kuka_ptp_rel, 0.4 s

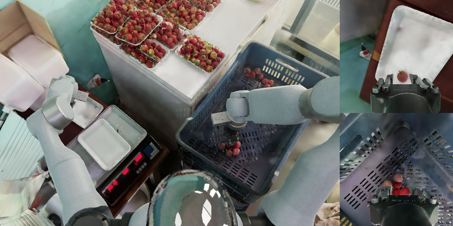R joints -111 -71 50 115 69 -21 -30, 371 -191 201, 0 0 -100, 99 14 0, 45. L joints 158 58 -43 -43 -41 -7 29, 647 539 37, 29 23 -93, -94 24 -23, 43. Camera -30 22 1277, 44 2 -90, 0 -100 -2

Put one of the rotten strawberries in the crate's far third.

R: GRIP(43.7)
L: PTP_REL {A1 -9.92, A2 -1.24, A3 2.09, A4 -9.44, A5 1.65, A6 2.68, A7 1.44}
L: GRIP(44.0)
